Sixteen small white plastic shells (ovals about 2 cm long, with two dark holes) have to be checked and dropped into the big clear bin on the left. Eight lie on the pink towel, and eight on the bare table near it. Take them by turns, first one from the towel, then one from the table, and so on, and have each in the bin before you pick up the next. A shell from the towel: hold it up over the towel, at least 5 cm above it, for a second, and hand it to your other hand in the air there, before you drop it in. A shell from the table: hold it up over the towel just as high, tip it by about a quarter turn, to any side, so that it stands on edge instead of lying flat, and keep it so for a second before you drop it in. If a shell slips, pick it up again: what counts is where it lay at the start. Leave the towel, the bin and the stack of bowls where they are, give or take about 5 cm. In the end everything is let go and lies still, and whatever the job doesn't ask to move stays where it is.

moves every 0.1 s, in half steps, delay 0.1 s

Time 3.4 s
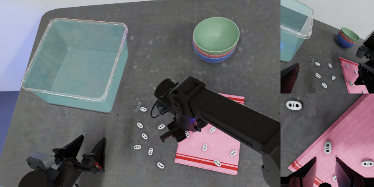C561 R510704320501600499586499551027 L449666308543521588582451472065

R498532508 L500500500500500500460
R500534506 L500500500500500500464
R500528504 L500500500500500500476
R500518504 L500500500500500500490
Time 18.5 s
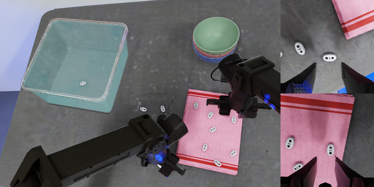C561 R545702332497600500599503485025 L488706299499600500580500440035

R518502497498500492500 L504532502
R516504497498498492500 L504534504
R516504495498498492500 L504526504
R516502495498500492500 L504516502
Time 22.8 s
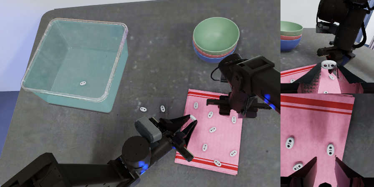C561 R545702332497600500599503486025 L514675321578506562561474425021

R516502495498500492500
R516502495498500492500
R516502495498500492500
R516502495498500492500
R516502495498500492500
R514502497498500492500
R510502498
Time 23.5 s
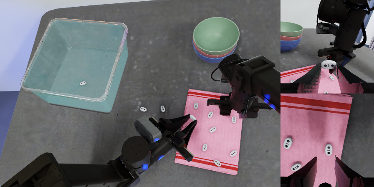C561 R546702332499600500599501485025 L514675321578506562561474425021

R504502500
hold
hold
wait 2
L484496509496498504490
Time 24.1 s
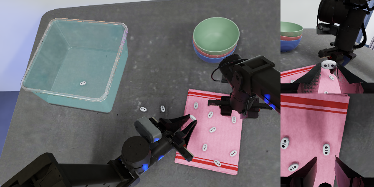C561 R547702332500600499599500485025 L514675321578506562561474425021

L469492517492494508490
L432488541485490517490
L403488557477486525490
L381488568473484529490
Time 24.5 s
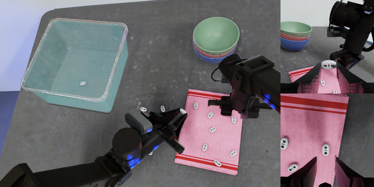C561 R547702332501600499599499485025 L502670329573515567568474432021

L375492566469484529490
L373494562467484530490
L371488560467484530490
L369490560465484532490
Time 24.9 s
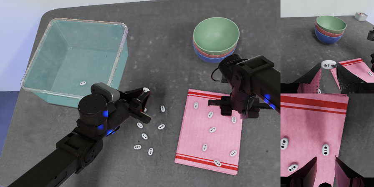C561 R547702332501600499599499486025 L477665344559538571581477446021

L367494560461484532490
L367514560458484534490
L367530558456486534490
L373558556454486534490
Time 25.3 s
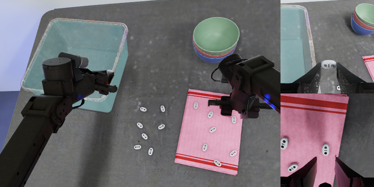C561 R547702332501600499599499486025 L451665358540564566591483461021

L376576556454486534490
L390602551453486532490
L400616545455488532490
L426624538463490526490
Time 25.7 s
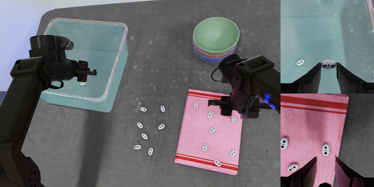C561 R547702332501600499599499486025 L430682370519586548596493474021

L443624533471492521490
L471592523483496513490
L487560519492498508490
R500512500 L497524512498500504514
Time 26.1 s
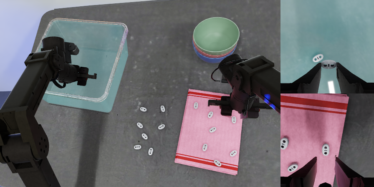C561 R547702332501600499599499486025 L423700375509593536597499477021

R500524500 L500508508500500502514
R500536500 L502484494500500500511
R500538502 L503464486
R498528502 L522420467500504490500
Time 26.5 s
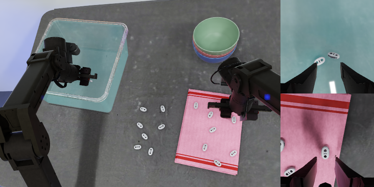C561 R547707331501600498599499486025 L422699375508593536597500477034

R500518502 L542388454501506482500
R500510500502500500474 L571378441505510472485
R500506500500500500474 L593386432504510468485
R500504500500500500487 L612408423502512464491
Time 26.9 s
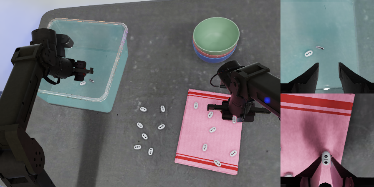C561 R547710332501600499599499486011 L433677366523589540595489472020

R500502500500500500489 L620422420502512464500
R496486500504494500489 L630450418500512464500
R494470500508488502489 L638470419498514464500
R478454501522462503490 L643496423492516466500
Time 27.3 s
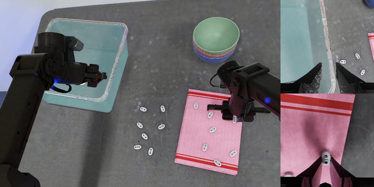C561 R546706332500600503600500491011 L460666349547580537586467461019

R464450500536440502490 L643512427490516468500
R450458498546422502490 L641526429491516470500
R446464503552416504490 L639528431491516472500
R446466503556414503490 L639526435493516472500
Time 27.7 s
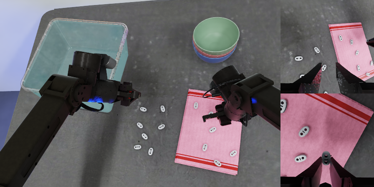C561 R539700330494597524595499532011 L483672336562574526576452455019

R444462505558414505490 L639524437493514470500
R442458505558414505490 L622524456495510476500
R438456503556414507490 L607528473497506480500
R436454499557414509490 L572526491497502488500
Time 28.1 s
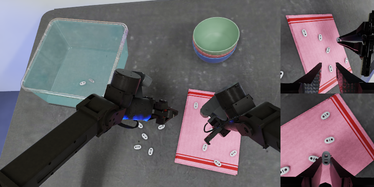C561 R529693329470583547562479576011 L508679325575564517563440450019

R436452497557414511490 L546520500
R442454497551424510490 L520506507
R452460498546436508490 L510502504
R464470498534456506490 L502500504
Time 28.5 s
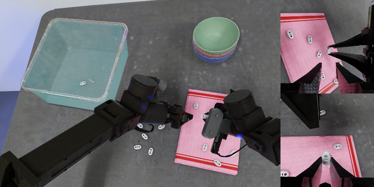C561 R521688328447569550530460587011 L512680325576563517562438451019

R474478497522470507490
R484484497512482505490
R490488496506490506490
R494492496502496506490
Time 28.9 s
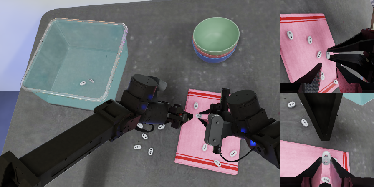C561 R519686328441564549519452586011 L512680325576563517562438451019

R494492498502496506490
R494492498502496506490
R494492498502496506490
R494492498
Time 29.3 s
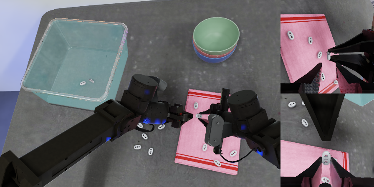C561 R519686328441564549519452586011 L512680325576563517562439451019

R494492498
R494492498
R492492498
R492492498
R494494498
R496494498
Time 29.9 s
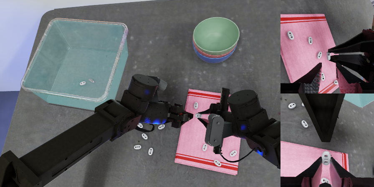C561 R518686328440563549519452585011 L512680325576563517562439451019

R496494498
R498496498
hold
hold
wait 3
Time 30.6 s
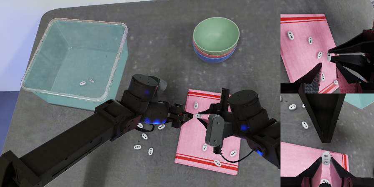C561 R518685328439562549519452585011 L512680325576563517562439451019

hold
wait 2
L508504502
L516510503
L520514503502498500500
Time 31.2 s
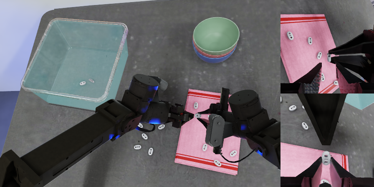C561 R518685328438562549519452585011 L514681326576563517562439451019

L520516505
L514512505
L508510504
L504502502500500500480
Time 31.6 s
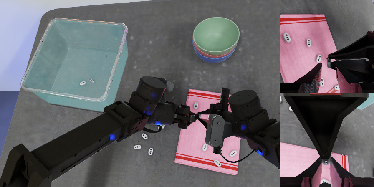C561 R518685328438562549519452585011 L517684326576563518562439451014

L504500500500500500480
L502500500500500500492
L500502500500500500495
L500500500500500500495
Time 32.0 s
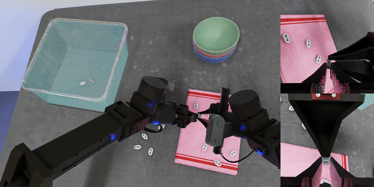C561 R518685328439562549519452585011 L517684326576563518562439451005

L500500500500500500495
hold
hold
R498500500500500500515
R498500500500500500515
R500500500500500500513
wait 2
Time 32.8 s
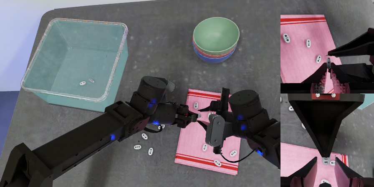C561 R518685328439562549519452585025 L517684326576563518562439451005

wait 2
L482490501
L466478502500498502495
R510494492498498496500 L421462518504494510495
R521488483498498492500 L387454533507490518495
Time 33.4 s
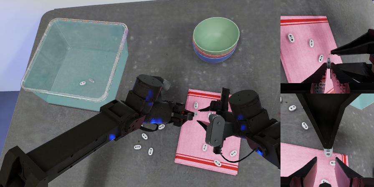C561 R518685327439562548519452586025 L511680328574564520565441452005

R540504466491482470500 L362454551509484524495
R554522455484470451500 L358460553509484528495
R567544441477456433500 L356462555511482527495
R573556434472448425500 L358460555511482527495
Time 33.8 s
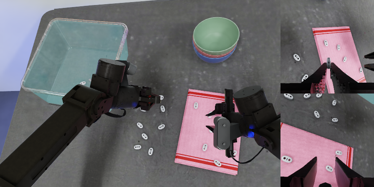C561 R527688319453583530488460591025 L481670342558573536580456459005

R579558434470446419500 L357464557511482529495
R579554432470444419500 L357470559509482530495
R569548441475450431500 L357498561504484532495
R560544451477458443500 L359518563498486534495
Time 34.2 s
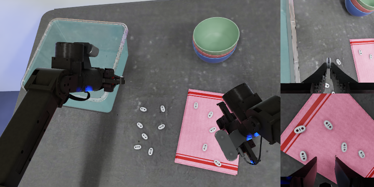C561 R539697309488599505448489585025 L454665355539579547591474468005

R541534472484474465500 L367550562492490534495
R525528483491486480500 L377570560488492533495
R514516491496494492500 L392596555483494531495
R510508494498496494500 L402608553481494529495
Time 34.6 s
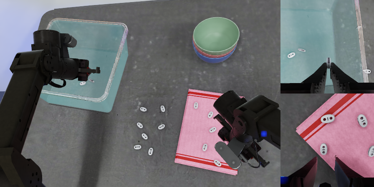C561 R542702307499600500441499581025 L434677366521587544596490475005

R508502496 L426616548483496523495
R508502494 L446616543487498519495
R508502494 L473588531494500510495
R508502494 L489558521
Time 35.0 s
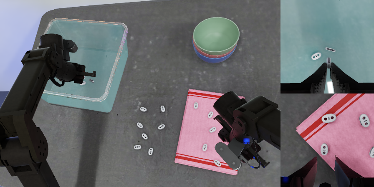C561 R542702307499600501440498580025 L423699374508593535598500478005

R508500494 L496524510500502502517
R508502494 L498510504498502500517
R508502494 L500488492498500500517
R508500494 L501470484498500498506
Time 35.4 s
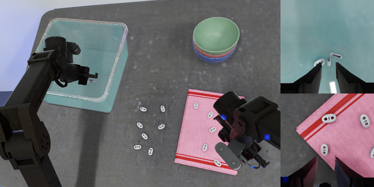C561 R542702307499600501440498580025 L423700376508593536597501477023

R508500494 L519432469498496496500
R508500494 L536398460500492496500
R508502494 L566386453500486494500
R508502494 L584390450500482492500
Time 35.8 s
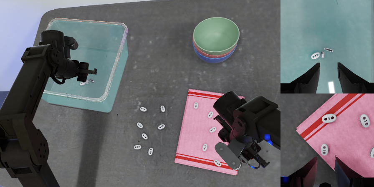C561 R542702307499600501440499580025 L429684371508592539598500481025

R506500494 L598406445498478490500
R506500494 L601414443497476488500
R506500494 L608444445490476490500
R506500494 L610472445484474491500
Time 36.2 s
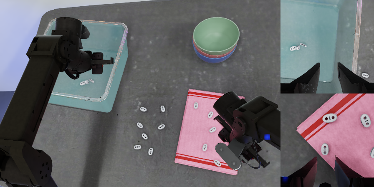C561 R543702307499600501440499580025 L449667363509591540599494492025

R506500496 L610530447472474497500
R504500496 L606572449464474502500
L596600455460474506500
L588604458462474508500
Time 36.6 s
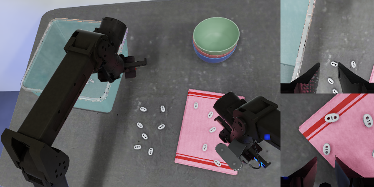C561 R543702307500600500440500580025 L474679354505598521600493507025

L582604464464474508500
L580606464466476508500
L561596469472480505500
L543586472478484503500
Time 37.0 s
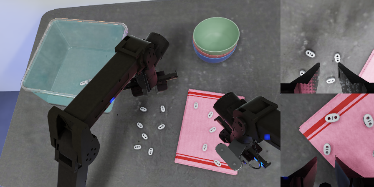C561 R543702306500600500440500580025 L488697349500600504598499518025

L519558483488490503500
L508542490494494502500
L500520494
L496510494
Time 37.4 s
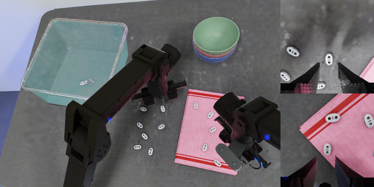C561 R543702306500600500440500580025 L491705348500600501597500522025

L494504492
L494504492
L494504492
L494504494
L494502494
L494502492
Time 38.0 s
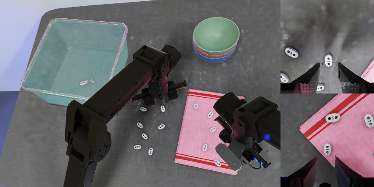C561 R543702306500600500440500580025 L491705348500600501597500522025

L494504492
L494504492
L494504492
L494504492
L494504492
L494504492
L494504492
L494504492
L494504492
L494504492
L496502494
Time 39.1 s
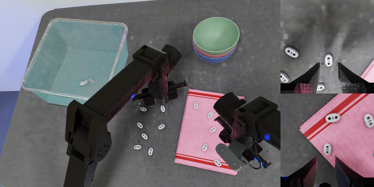C561 R543702306500600500440500580025 L491705347499600500597500523025

L498502498
L498500498
hold
L500510496500498500500
L502522494500496500500
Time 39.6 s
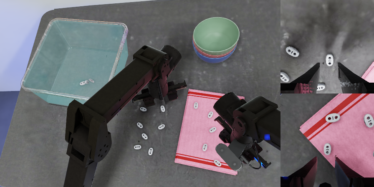C561 R543702306500600500440500580025 L491706347499600499597501523025

L504528496
L506528500
L504520500
L502514500
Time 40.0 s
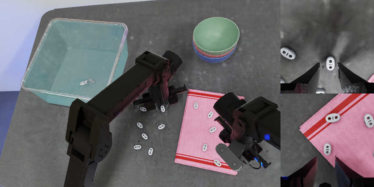C561 R543702306500600500440500580025 L491711346499600499597501525025

L502508500500498500475
L500504500500498500475
L500502498500500500487
L500502498500500500489
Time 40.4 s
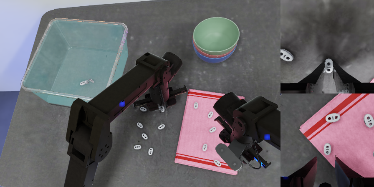C561 R543702306500600500440500580025 L491712346499600499597501525011

L504484498502500496489
L510466498506498492489
L534438492521494469490
L556420489538492446490
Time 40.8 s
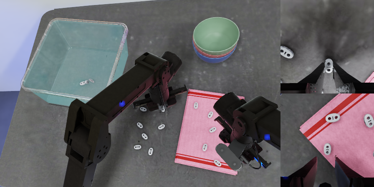C561 R543702306501600500440500580025 L492708344505600503596494527011

L571420487549492432490
L575430486553492425490
L571436485553492427490
L567432487555492427490
